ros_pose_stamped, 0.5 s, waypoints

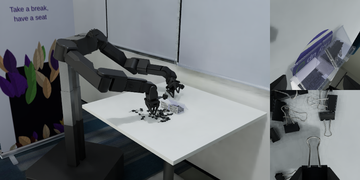R 543 -115 62, 9 7 -99, 65 -76 0, 24. L 598 263 58, 40 -72 -56, 62 -24 75, 60. Camera 987 -1670 802, -32 88 -34, 94 34 0
right_pose: {position: {x: 0.5428, y: -0.1154, z: 0.0624}, orientation: {x: -0.937, y: -0.344, z: -0.055, w: 0.018}}
right_gripper: {position: 0.0237}
left_pose: {position: {x: 0.5983, y: 0.2634, z: 0.0579}, orientation: {x: 0.787, y: 0.401, z: 0.017, w: 0.468}}
left_gripper: {position: 0.0601}

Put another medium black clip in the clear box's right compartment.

right_pose: {position: {x: 0.5472, y: -0.1136, z: 0.0802}, orientation: {x: -0.937, y: -0.342, z: -0.066, w: 0.025}}
right_gripper: {position: 0.0196}
left_pose: {position: {x: 0.5983, y: 0.2636, z: 0.0579}, orientation: {x: 0.787, y: 0.402, z: 0.018, w: 0.467}}
left_gripper: {position: 0.0605}
